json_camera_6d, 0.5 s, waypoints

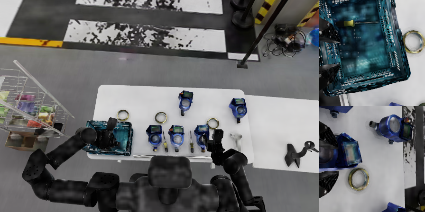R 326 200 1303, 2 -28 96, 100 6 -1, 43. L -291 235 1256, -1 25 97, 97 25 -5, 42. Camera 1450, 2 -40 -92
{"right": {"position": [0.326, 0.200, 1.303], "rotation": [0.061, -0.956, -0.286, 0.998, 0.065, -0.005], "gripper": 0.043}, "left": {"position": [-0.291, 0.235, 1.256], "rotation": [0.251, -0.936, 0.248, 0.968, 0.247, -0.051], "gripper": 0.042}}

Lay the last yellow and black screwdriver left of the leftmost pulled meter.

{"right": {"position": [0.326, 0.200, 1.303], "rotation": [0.061, -0.956, -0.287, 0.998, 0.065, -0.005], "gripper": 0.043}, "left": {"position": [-0.407, 0.221, 1.274], "rotation": [0.185, -0.870, 0.458, 0.982, 0.179, -0.056], "gripper": 0.043}}
